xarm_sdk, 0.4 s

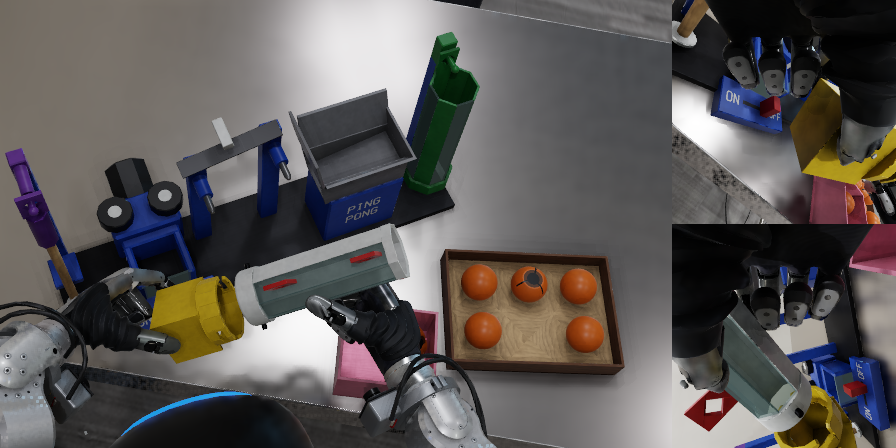R 268 -135 156, 51 68 52, -85 32 41, 46, tips 8 -74 140, 8 -138 138, 15 -88 86, 26 -93 78, 38 -100 70. L 293 -5 102, -45 -85 -29, 86 -32 -39, 48, tips 1 74 132, 2 140 132, 11 95 81, 26 99 78, 41 103 69. Camera 2 12 865, 40 -24 -89, -34 -94 9
right.set_servo_cartesian([268.4, -135.5, 156.4, 38.5, 48.4, 99.9])
right.set_gripper_position(440)
right.move_thumb(8.0, -74.3, 139.5)
right.move_index(7.6, -138.4, 137.5)
right.move_middle(15.0, -87.8, 85.7)
right.move_ring(26.2, -92.5, 77.9)
right.move_little(38.0, -99.9, 69.7)
left.set_servo_cartesian([293.4, -4.7, 102.1, -126.2, 60.9, 119.6])
left.set_gripper_position(448)
left.move_thumb(1.0, 73.5, 132.3)
left.move_index(2.0, 140.3, 132.0)
left.move_middle(11.1, 95.1, 81.3)
left.move_ring(26.1, 99.0, 77.5)
left.move_little(40.5, 102.7, 68.7)

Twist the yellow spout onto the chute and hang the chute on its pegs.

right.set_servo_cartesian([268.3, -135.3, 156.5, 38.6, 48.5, 100.0])
right.set_gripper_position(0)
right.move_thumb(7.9, -74.1, 139.6)
right.move_index(8.0, -137.7, 137.5)
right.move_middle(14.9, -87.8, 85.7)
right.move_ring(26.3, -92.5, 78.0)
left.set_servo_cartesian([293.5, -4.8, 104.6, -126.0, 61.3, 119.8])
left.set_gripper_position(0)
left.move_thumb(1.0, 73.1, 132.3)
left.move_index(2.2, 139.7, 132.0)
